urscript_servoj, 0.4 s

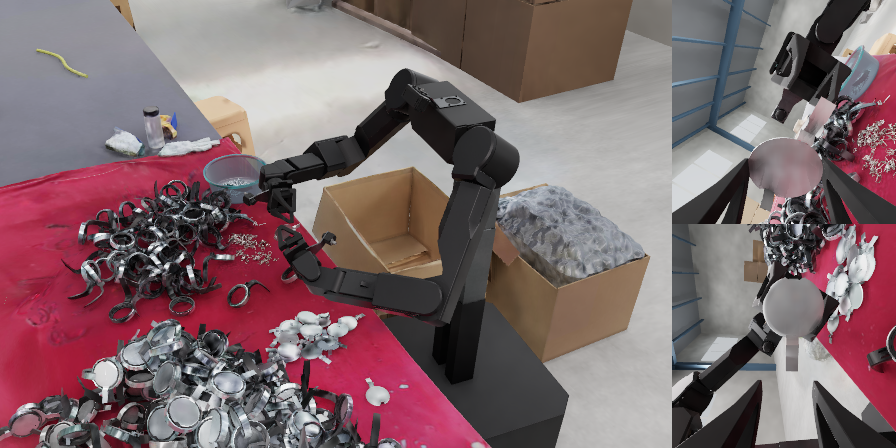R joints -26 32 27 -90 -119 -6 73, 409 -95 189, -9 98 -16, 14 -14 -98, 37. L joints 38 -27 -65 81 -16 8 39, 446 -25 179, 20 -95 25, -36 -31 -88, 55. Camera 815 1428 1233, -27 -78 -56, -94 33 0
servoj([-0.4547, 0.5566, 0.4772, -1.5795, -2.0701, -0.1111, 1.2778]) # right
rq_move(160) # right
servoj([0.6610, -0.4654, -1.1362, 1.4086, -0.2752, 0.1378, 0.6741]) # left
rq_move(116) # left

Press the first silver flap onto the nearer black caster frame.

servoj([-0.4640, 0.5036, 0.5085, -1.5732, -2.0407, -0.1334, 1.2442]) # right
rq_move(155) # right
rq_move(131) # left
